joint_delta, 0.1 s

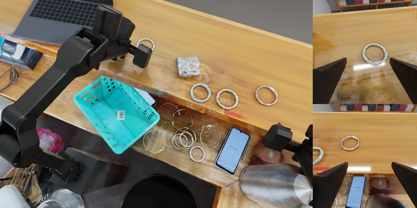R joints 1 70 75 -45 0 0, 351 -307 286, 77 1 -64, 2 -100 0, 86. L joints -10 96 94 -41 -1 0, 465 227 259, 73 -12 -67, -16 -99 -1, 86. Camera 115 3 779, 32 13 -94, 38 -93 0

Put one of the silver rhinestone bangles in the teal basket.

L478563555508499499500
